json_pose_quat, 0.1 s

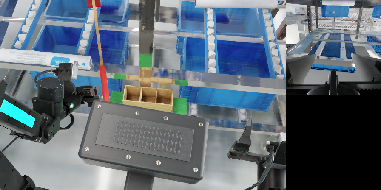R 247 -257 185, 100 -1 -7, 1 100 -4, 86. L 341 203 0, 75 -24 -61, -1 93 -37, 43. Camera 6 -24 767, 41 8 -91, 19 -98 0
{"right": {"position": [0.247, -0.257, 0.185], "rotation": [0.682, -0.010, 0.731, -0.019], "gripper": 0.086}, "left": {"position": [0.341, 0.203, 0.000], "rotation": [0.405, -0.081, 0.895, -0.168], "gripper": 0.043}}

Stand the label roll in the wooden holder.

{"left": {"position": [0.343, 0.208, 0.005], "rotation": [0.384, 0.007, 0.915, -0.123], "gripper": 0.044}}
